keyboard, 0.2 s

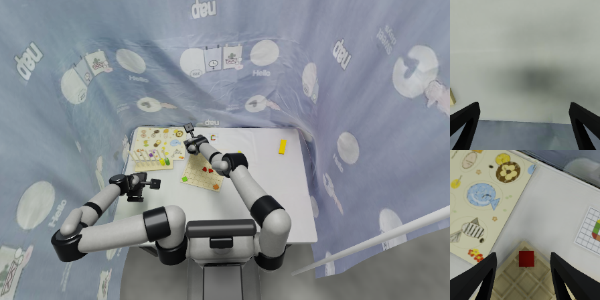R -173 1151 720, -27 80 53, 89 0 46, 53. L -389 1109 427, 3 100 2, 1 2 -100, 89. Camera 1250, 0 86 51, 100 0 0

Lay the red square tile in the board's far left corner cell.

esc
